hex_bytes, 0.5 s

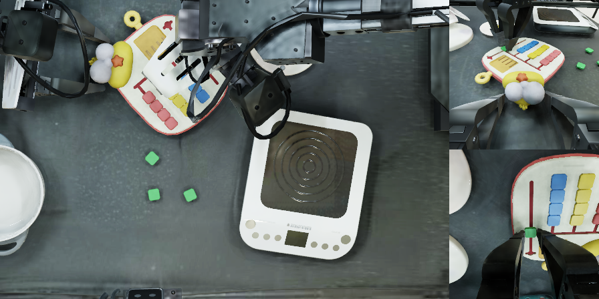R 53 851 125, -6 100 0, -75 -4 -66, 13. L -59 866 105, 87 47 -15, -14 -5 -99, 51. Camera 884, 11 99 0, 99 -11 0

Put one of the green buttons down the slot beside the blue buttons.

8998097FE800800800FFF800800800800800800C58
